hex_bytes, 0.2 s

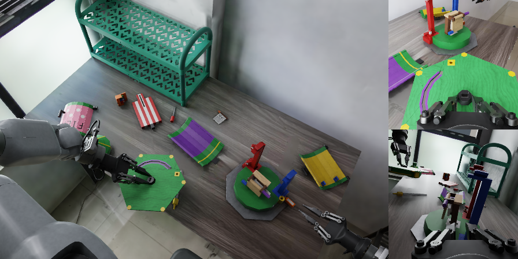R 334 949 288, -69 24 68, 64 -25 73, 19. L -150 956 389, 78 61 -12, -10 -6 -99, 26. Camera 1073, 0 86 52, 100 0 0

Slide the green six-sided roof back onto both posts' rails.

7E084D7BA86080D87CC788B584486579183684CFFF
